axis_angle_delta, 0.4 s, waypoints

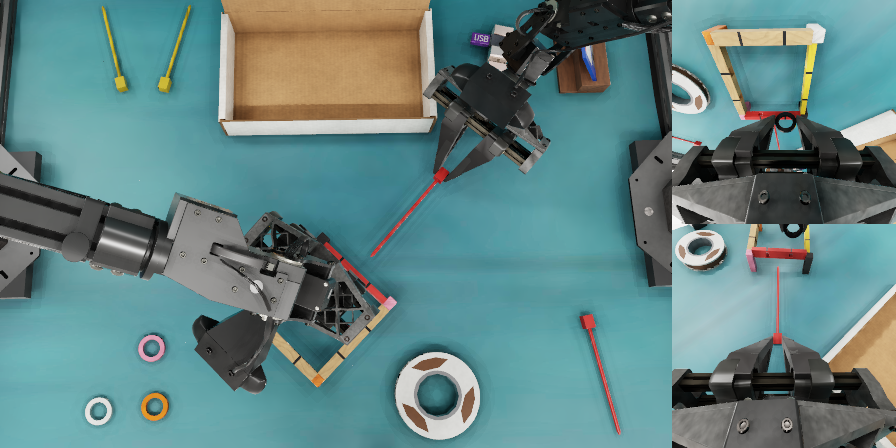R 56 -136 43, -57 51 -65, 67 74 -1, 11. L -74 17 75, 18 -17 -97, 71 71 0, 30. Camera -166 4 766, 21 0 -98, -2 -100 0

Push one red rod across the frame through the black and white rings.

right position: 0.7 1.5 0.2; rotation: 0.21 -0.11 -0.97 3.0; gripper: 0.0
left position: 0.0 0.0 0.0; rotation: -0.25 -0.06 -0.97 0.1; gripper: 0.0
